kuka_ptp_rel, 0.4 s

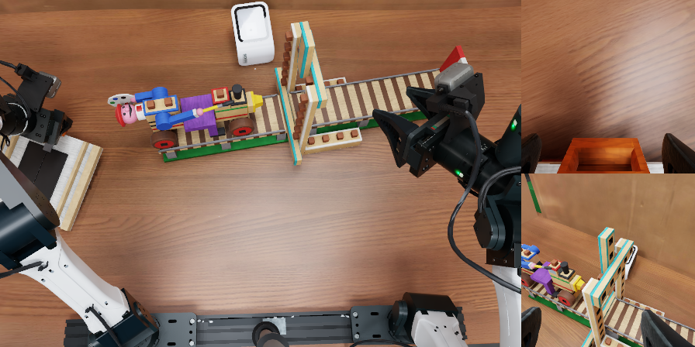R joints -5 53 64 -37 -41 -11, 288 -163 379, 76 57 -31, 58 -81 -9, 58. L joints 34 124 93 -43 21 51, 430 451 73, 43 -17 -89, -37 -93 -1, 72. Camera 22 33 910, 31 -2 -95, -3 -100 1

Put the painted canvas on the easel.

R: GRIP(57.9)
L: GRIP(72.9)
